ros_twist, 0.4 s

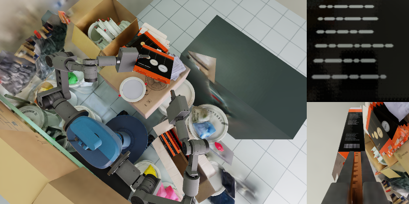R 470 -151 293, 60 73 -32, -49 2 -87, 0. L 513 81 284, 77 -46 -44, 50 -1 87, 41. Camera 224 -233 1113, 17 14 -98, 67 -74 1

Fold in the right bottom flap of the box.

right_twist: {linear: {x: -0.013, y: 0.093, z: 0.003}, angular: {x: 0.00, y: 0.00, z: 0.01}}
right_gripper: {position: 0.000}
left_twist: {linear: {x: 0.000, y: 0.001, z: 0.000}, angular: {x: 0.00, y: 0.00, z: 0.00}}
left_gripper: {position: 0.028}
